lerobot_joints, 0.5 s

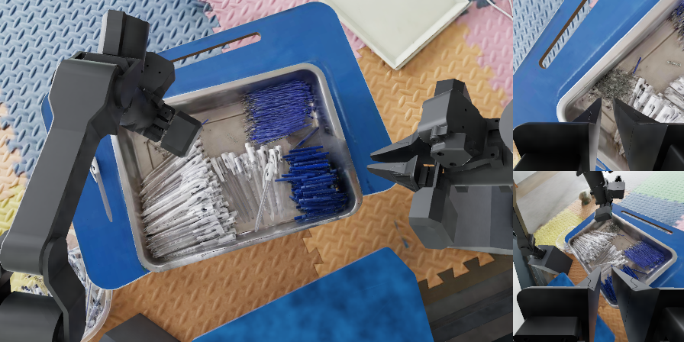R joints 1 70 73 -44 0 22, 169 -91 273, 37 67 -65, 70 -66 -29, 13. L joints 25 125 110 -66 1 21, 395 162 83, 13 -9 -99, -78 -62 -4, 14. Camera 137 81 761, 16 -7 -98, -38 -92 0
{"right_j1.pos": 1.0, "right_j2.pos": 69.6, "right_j3.pos": 73.0, "right_j4.pos": -43.5, "right_j5.pos": -0.1, "right_j6.pos": 22.1, "right_grip.pos": 15, "left_j1.pos": 25.1, "left_j2.pos": 124.8, "left_j3.pos": 110.4, "left_j4.pos": -66.3, "left_j5.pos": 0.7, "left_j6.pos": 20.7, "left_grip.pos": 16}

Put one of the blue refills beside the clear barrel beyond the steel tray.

{"right_j1.pos": 1.0, "right_j2.pos": 69.6, "right_j3.pos": 73.0, "right_j4.pos": -43.5, "right_j5.pos": -0.1, "right_j6.pos": 22.1, "right_grip.pos": 16, "left_j1.pos": 17.5, "left_j2.pos": 137.2, "left_j3.pos": 128.6, "left_j4.pos": -75.0, "left_j5.pos": 1.7, "left_j6.pos": 31.2, "left_grip.pos": 16}
